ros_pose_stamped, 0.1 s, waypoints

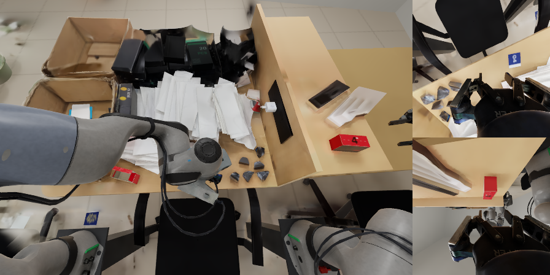R 315 -625 346, 6 87 -49, -100 7 0, 66. L 255 -38 56, -2 2 -100, 40 92 2, 68. Camera 124 -26 793, 40 -4 -92, -4 -100 3
right_pose: {position: {x: 0.3147, y: -0.6245, z: 0.3463}, orientation: {x: -0.588, y: 0.632, z: 0.344, w: 0.369}}
right_gripper: {position: 0.0661}
left_pose: {position: {x: 0.2554, y: -0.0376, z: 0.0563}, orientation: {x: -0.205, y: -0.979, z: -0.010, w: 0.011}}
left_gripper: {position: 0.0676}

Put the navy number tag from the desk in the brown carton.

right_pose: {position: {x: 0.3169, y: -0.6234, z: 0.3496}, orientation: {x: -0.587, y: 0.636, z: 0.350, w: 0.358}}
right_gripper: {position: 0.0656}
left_pose: {position: {x: 0.2552, y: -0.0067, z: 0.0604}, orientation: {x: -0.159, y: -0.987, z: -0.003, w: 0.002}}
left_gripper: {position: 0.0681}
